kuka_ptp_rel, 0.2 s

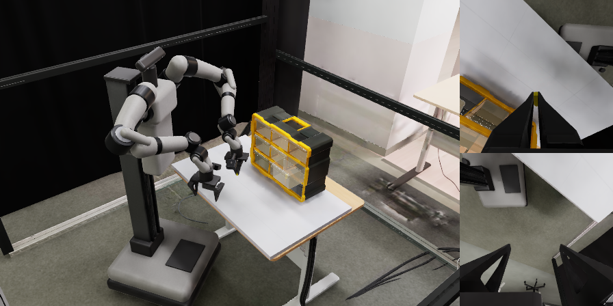R joints -55 74 -75 -140 -7 59 -59, 303 -198 204, -1 -4 -100, 100 -4 -1, 89. L joints -52 46 -77 -123 13 65 -31, 344 76 138, 8 -10 -99, -99 -8 -8, 7. Camera 831 -1395 1307, -28 78 -56, 94 34 0

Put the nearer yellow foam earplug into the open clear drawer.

L: PTP_REL {A1 -2.53, A2 -0.99, A3 -0.80, A4 1.62, A5 -1.23, A6 -1.15, A7 -3.22}
L: GRIP(7.4)
